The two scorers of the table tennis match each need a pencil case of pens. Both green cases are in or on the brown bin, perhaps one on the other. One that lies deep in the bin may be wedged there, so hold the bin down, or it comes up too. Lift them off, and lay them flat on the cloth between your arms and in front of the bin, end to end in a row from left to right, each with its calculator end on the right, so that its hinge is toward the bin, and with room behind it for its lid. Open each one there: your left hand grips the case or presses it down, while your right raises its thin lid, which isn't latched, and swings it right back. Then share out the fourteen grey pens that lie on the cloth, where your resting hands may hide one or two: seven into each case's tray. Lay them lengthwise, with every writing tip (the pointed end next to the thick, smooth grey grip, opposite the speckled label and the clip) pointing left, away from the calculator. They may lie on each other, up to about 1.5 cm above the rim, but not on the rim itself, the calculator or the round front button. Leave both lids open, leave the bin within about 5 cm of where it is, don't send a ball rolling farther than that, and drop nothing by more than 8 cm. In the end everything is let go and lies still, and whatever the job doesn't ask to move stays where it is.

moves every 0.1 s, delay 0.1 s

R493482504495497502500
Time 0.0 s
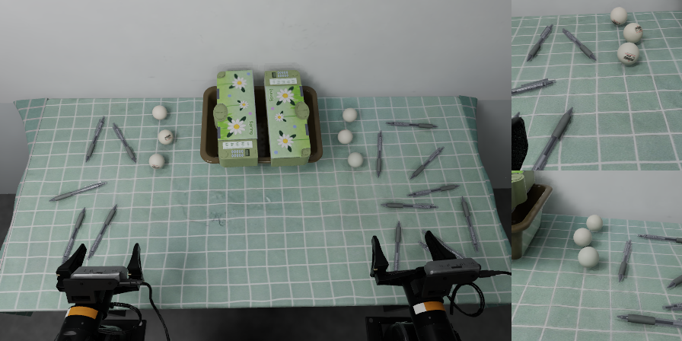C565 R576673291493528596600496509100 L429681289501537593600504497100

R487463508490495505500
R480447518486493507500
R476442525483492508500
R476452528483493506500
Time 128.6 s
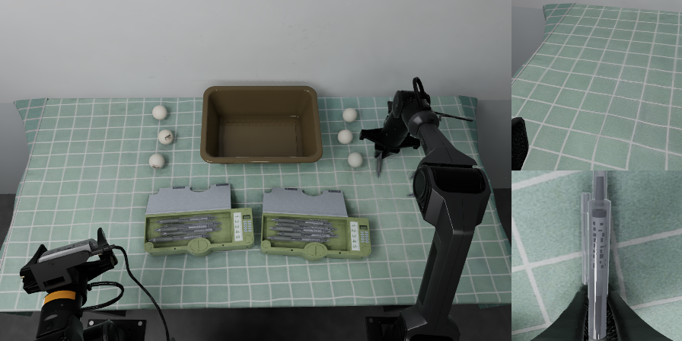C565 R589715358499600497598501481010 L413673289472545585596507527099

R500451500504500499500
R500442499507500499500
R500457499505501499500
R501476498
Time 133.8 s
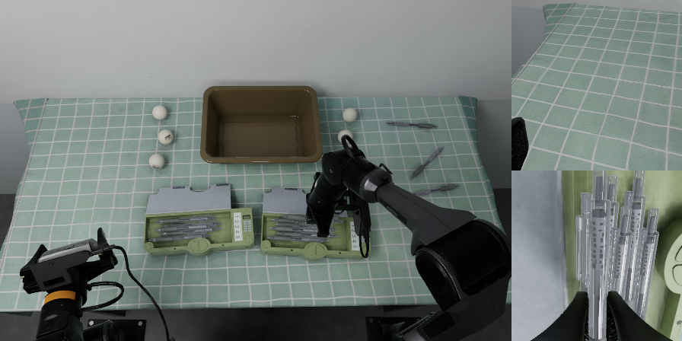C565 R536699305485598490495489401010 L413673289472545585596507528099

hold
hold
hold
hold
R500500500500499500509
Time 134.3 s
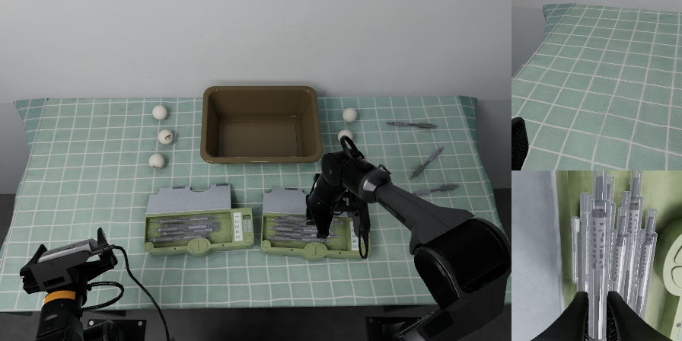C565 R536700305485598489495488401010 L413673289472545585596507528099

R500499500500499500509
R503484501501499499505
R506469503501498499500
R519470509502495499500
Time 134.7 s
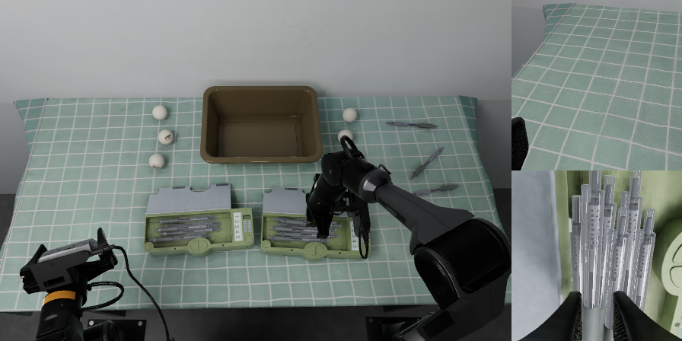C565 R536699304485598489496488401018 L413673289472545585596507527099

R530476516504492499500
R540486520506490498500
R542491522506489498500
R542493522507488498505
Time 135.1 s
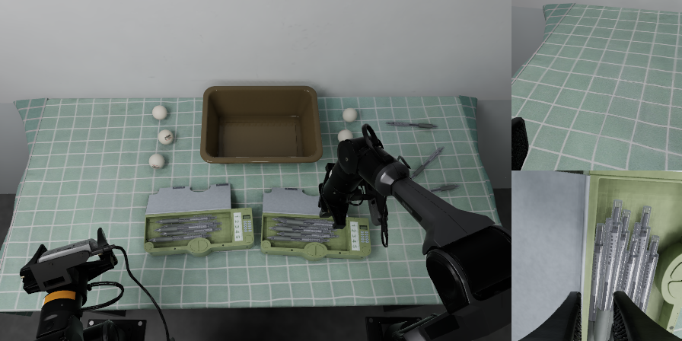C565 R544693309486599490502491400018 L413673289472545585596507527099

R542493523507488498505
R542494523506488498500
R542494524507488498500
R543496523506488498500
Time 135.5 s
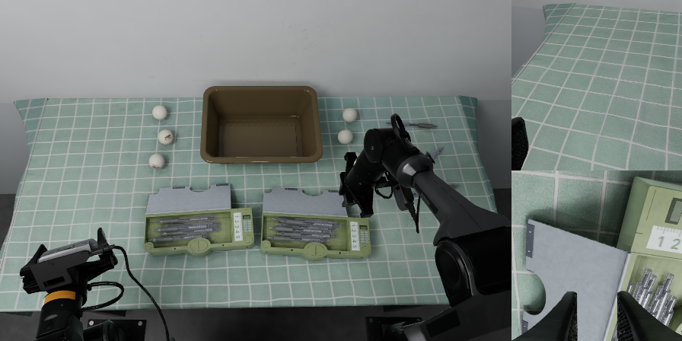C565 R557693316487599495514497401022 L413673289472545585596507528099

R543497523506488498500
R543497524507488498505
R543497525507488497505
R543497525507488497500
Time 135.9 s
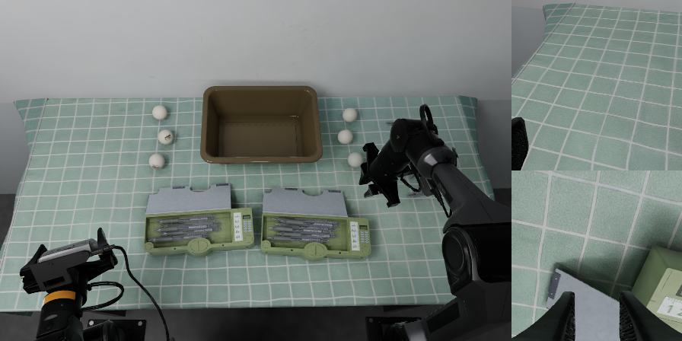C565 R570693322488599498525501403026 L413673289472545585596507528099

R543496525507489497500
R543496525507489497500
R544496525507489497500
R544497525507488497500
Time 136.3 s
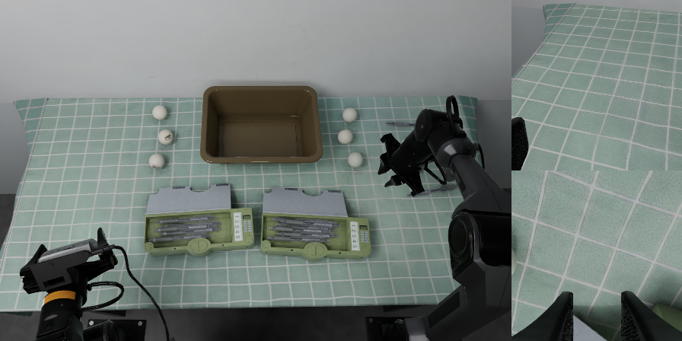C565 R583693329488599502536506407027 L413673289472545585596507528099

R544496525508488497500
R544496525508488498500
R543496525508489498500
R541496524507490498500
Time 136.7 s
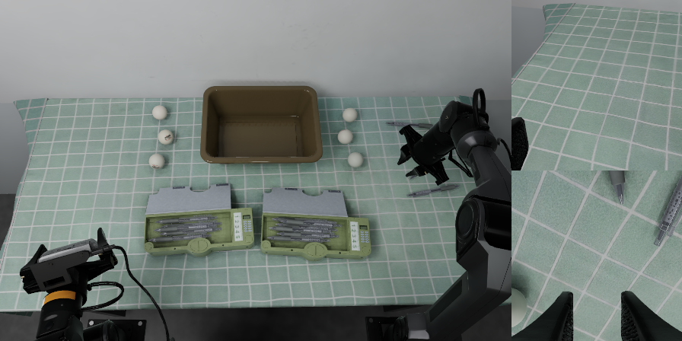C565 R596694337489599507548511413027 L413673289472545585596507528099

R538495522507490498500
R534495519506491498500
R530495516505492499500
R525495513504494499500
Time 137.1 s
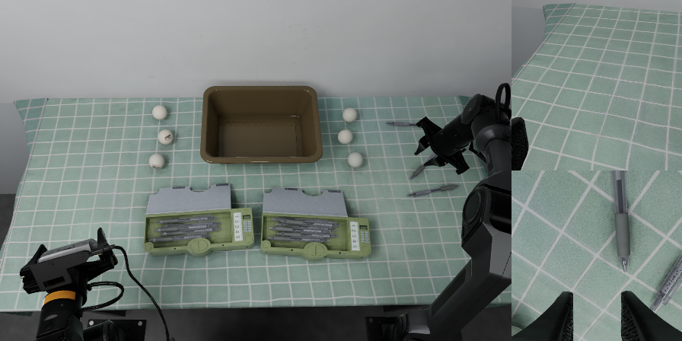C565 R608694344489599512557516419027 L413673289472545585596507528099

R521495511503494499500
R517494508502495499500
R515494507502496499500
R513494506502497499500
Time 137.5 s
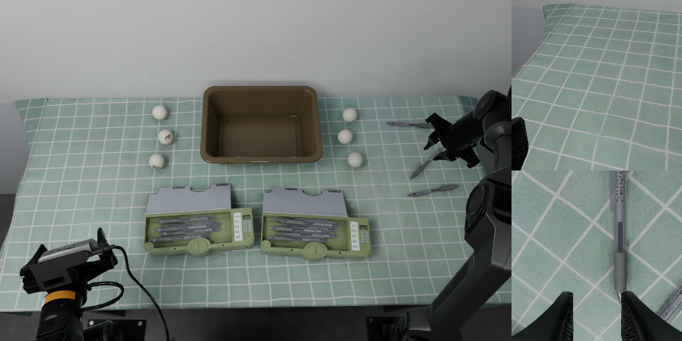C565 R614695348489598514561518423027 L413673289472545585596507528099

R512494505502497500500
R509494504
R509494504
R510495504502498499500
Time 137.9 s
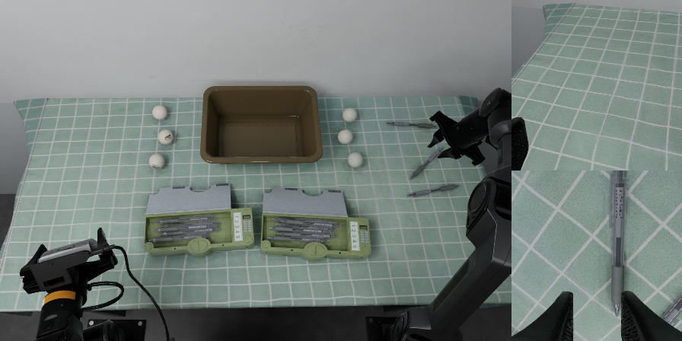C565 R617695349488598515563519425027 L413673289472545585596507528099

R511495504502498499500
R511494504502498499500
R509494504
R506494503
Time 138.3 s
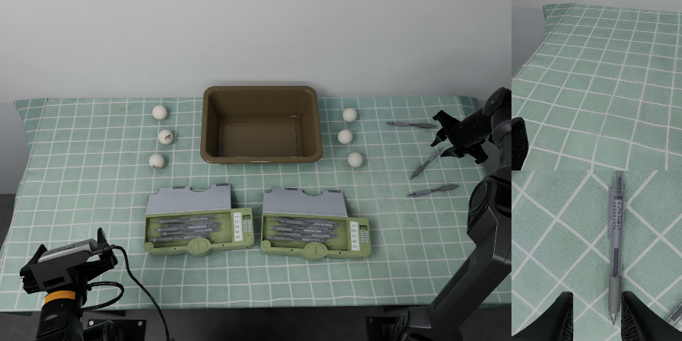C565 R619695350488598516564520426027 L413673289472545585596507528099

R504494501
R504494501
R504494501
R503495501
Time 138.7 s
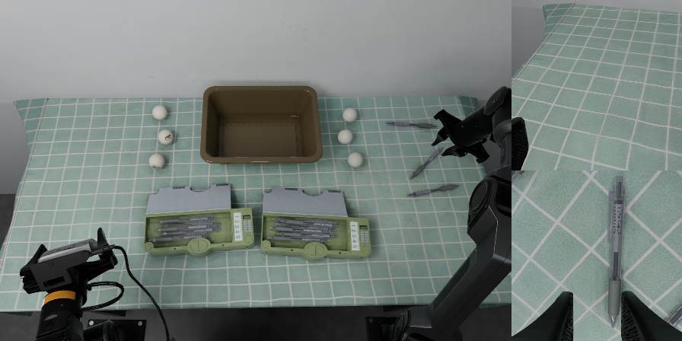C565 R619694351488598516565520427027 L413673289472545585596507528099

R502497500
R501498500
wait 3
R499510498498500501500
R498522497495499502500
R498531497493499503500
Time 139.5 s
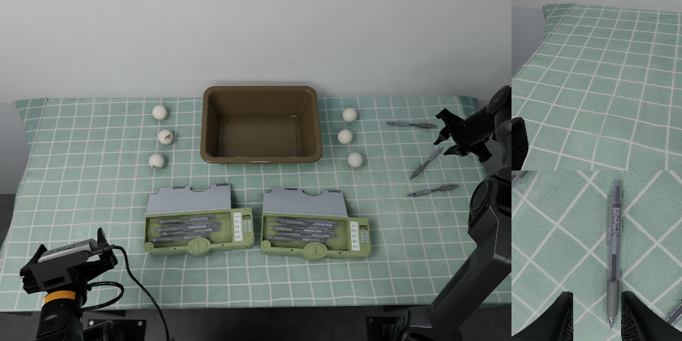C565 R620695351488598516565520427027 L413673289472545585596507528099

R498536497492499503500
R498534498492499503500
R498532499493499502500
R497528500495499501500
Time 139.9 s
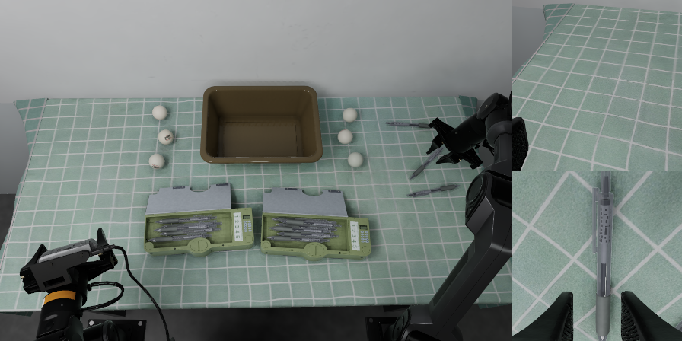C565 R620705350484598508564516425027 L413673289472545585596507528099

R497526500497500501500
R498521502
R500518503
R500512503
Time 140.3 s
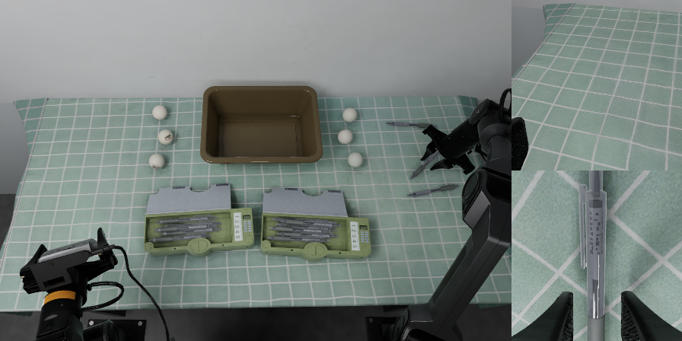C565 R620713349482598503564514425027 L413673289472545585596507528099

R499508503
R499504503
R499504503
R499504503
R499503503
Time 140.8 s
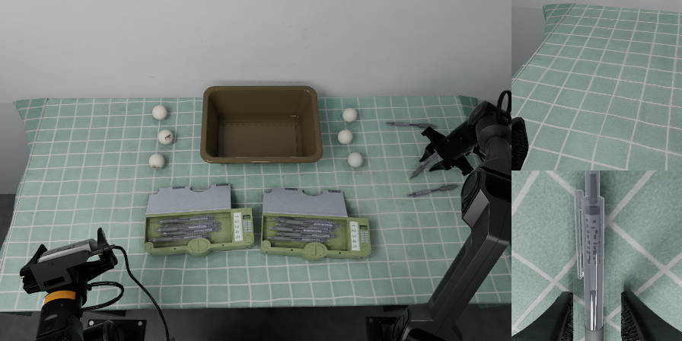C565 R620714349482598503564514424027 L413673289472545585596507528099

R499503502500499499479
R499502501500499499479
R500501501500500500493
hold
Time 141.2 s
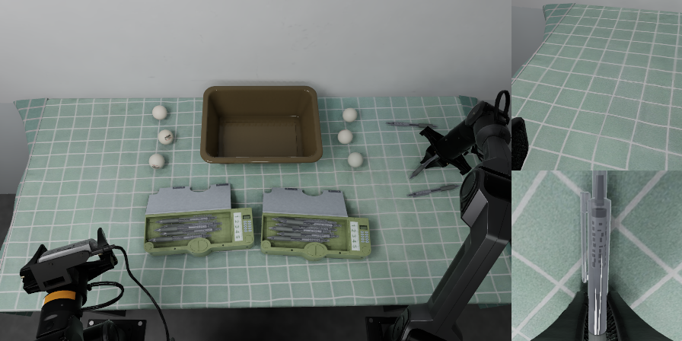C565 R619715350483598504565514425010 L413673289472545585596507528099

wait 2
R500483499501500499500
R500466499503500498500
R500451500506500497500
R500443499509500496500
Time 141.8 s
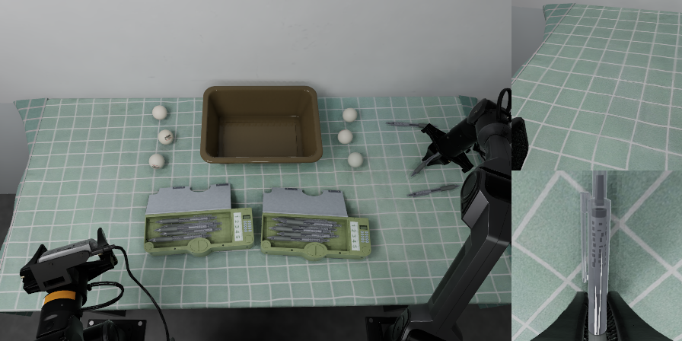C565 R620710351484599507565516426010 L413673289472545585596507528099

R500460496506500498500
R499480494
R499494493
R499498493
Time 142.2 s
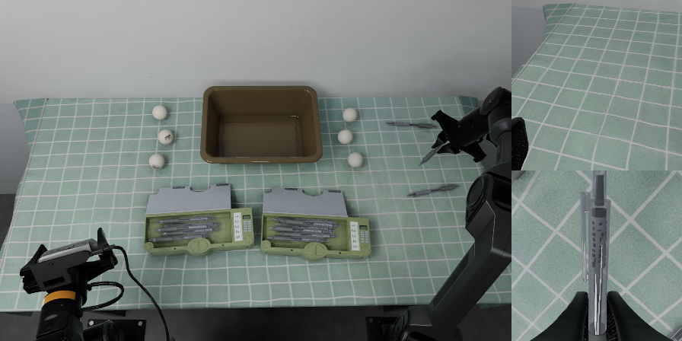C565 R620699352488598515566519427010 L413673289472545585596507528099

R500497494
R500497494
R500497495
R499497497
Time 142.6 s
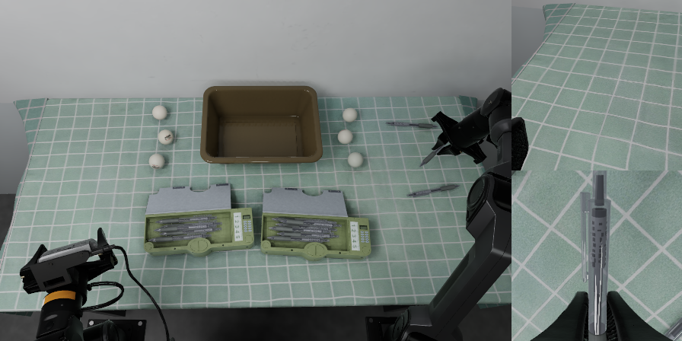C565 R620699351487598514565519427010 L413673289472545585596507528099

R499498498
hold
hold
hold
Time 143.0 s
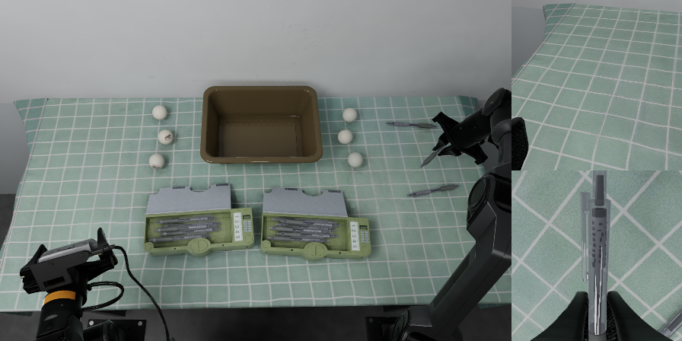C565 R620698351487598513565518427010 L413673289472545585596507528099

R488500493499503500500
R476500486497506501500
R466500484497509501500
R463499485497510500500
R463499486498510500500
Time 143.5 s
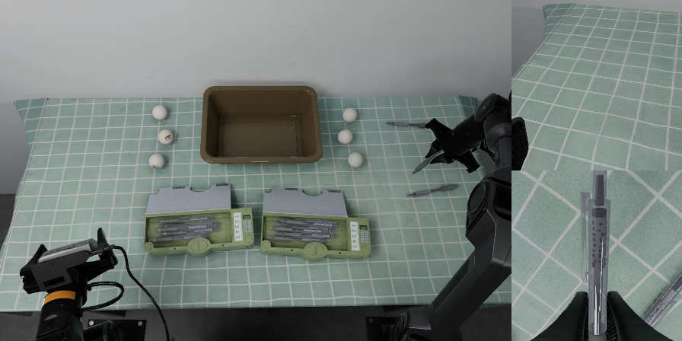C565 R612698344485598509560516422010 L413673289472545585596507528099

R464499485498509500500
R466499484497510499500
R466500484497510499500
R465500484497510499500
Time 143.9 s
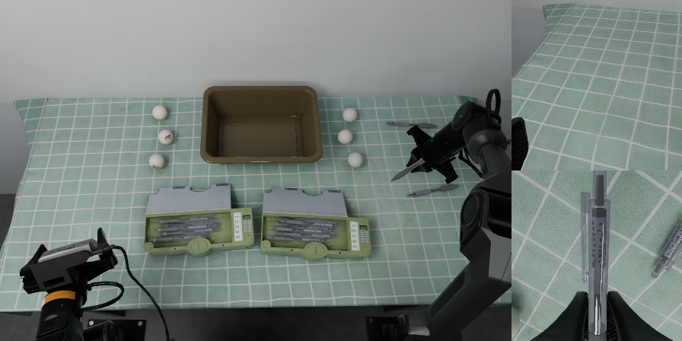C565 R599697337484599506552513415010 L413673289472545585596507528099

R465500483497510500500
R465500483497510500500
R465500483497509500500
R465500484497509500500
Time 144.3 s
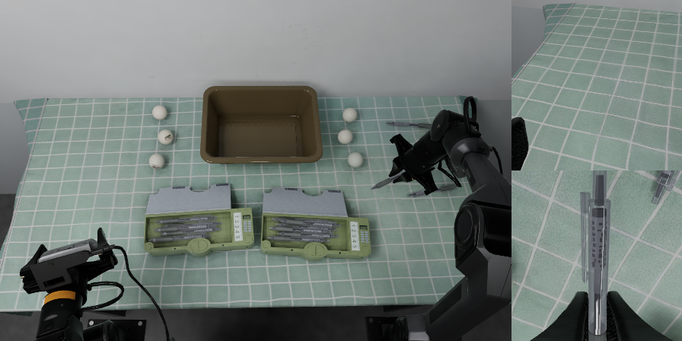C565 R587696329484599502542509410010 L413673289472545585596507528099

R465500484497510500500
R464500483497510500500
R464501483497510500500
R463501483497510500500
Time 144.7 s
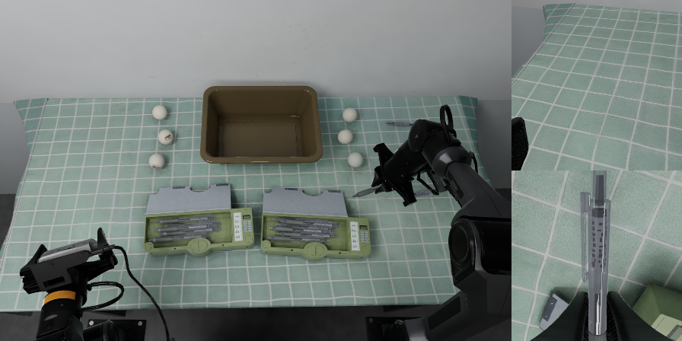C565 R575695322484599499533504406010 L413673289472545585596507528099

R463500483497511501500
R463500483497511501500
R462500483497511501500
R461501482497511501500
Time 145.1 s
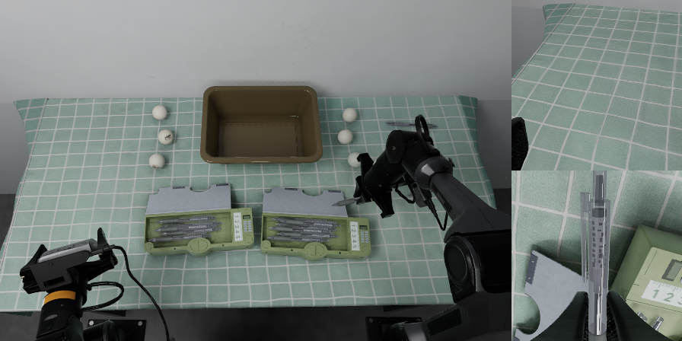C565 R563695315484599496523499403010 L413673289472545585596507528099

R461501482497511501500
R461501482497511502500
R462501482497511502500
R464501483497510501500
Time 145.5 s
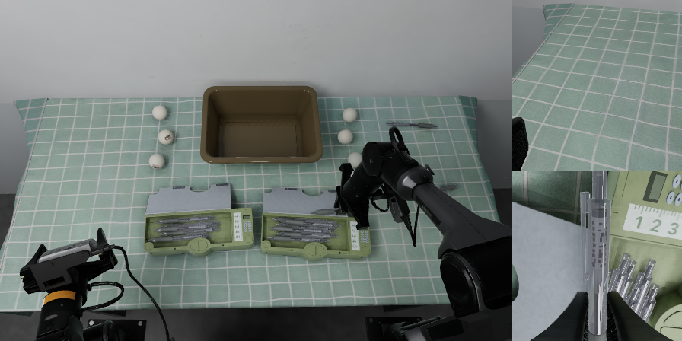C565 R550695308482598494512496401010 L413673289472545585596507528099

R466500484497509501500
R471501486498508501500
R474501488498508501500
R479502491498507501500
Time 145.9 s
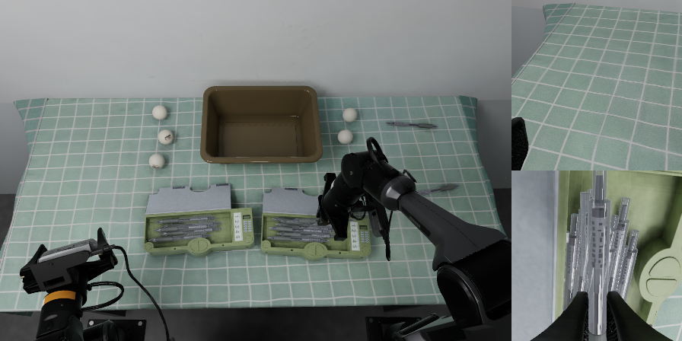C565 R540694302480598492504492400010 L413673289472545585596507528099

R481503492499506501500
R484504494499504501500
R487506495499504501500
R489507497500503500500
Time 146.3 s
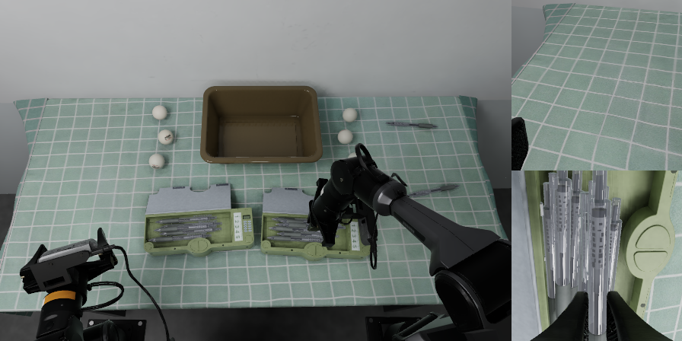C565 R535694299479597491498491400010 L413673289472545585596507528099

R491508497
R493510498499502500500
R495512498
R496513499
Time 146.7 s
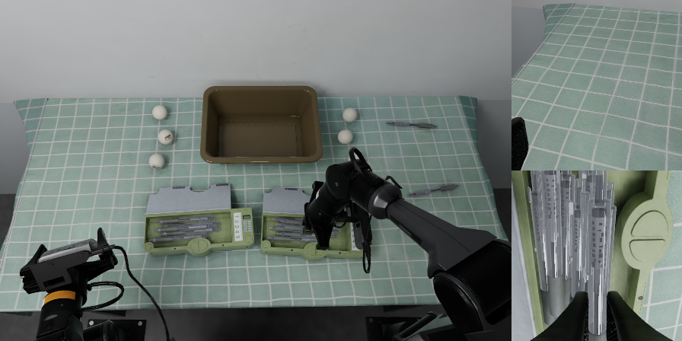C565 R533696298478597492497491400010 L413673289472545585596507528099

R497514499
R497511500
R498508500
R498506500
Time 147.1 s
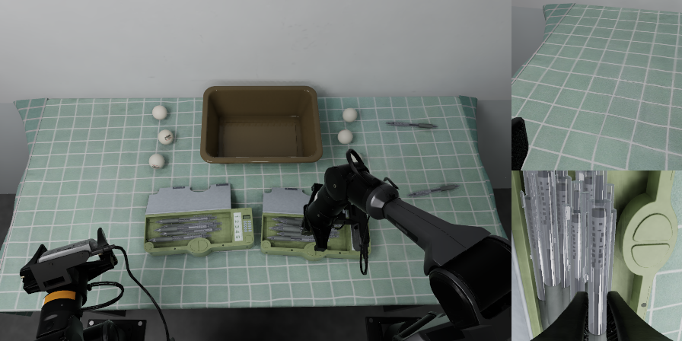C565 R532698298478597491495490401010 L413673289472545585596507528099

R498506500
R498506500
R498506499
R498504499
R499502500
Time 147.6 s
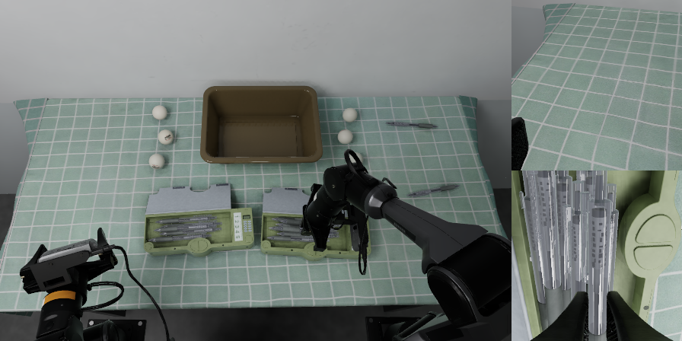C565 R532699298478597491495490401010 L413673289472545585596507528099

hold
hold
hold
hold
R499500500500501500509
